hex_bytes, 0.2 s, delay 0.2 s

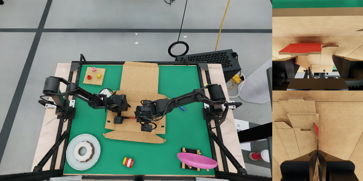R 35 979 243, -37 93 2, -9 -1 -100, 2. L -57 998 286, 70 71 -7, 10 0 99, 73. Camera 1012, -1 91 40, 100 1 0

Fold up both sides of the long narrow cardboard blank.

8007FE7FF8048007F4FFF7EB7EE7E67458008C7396
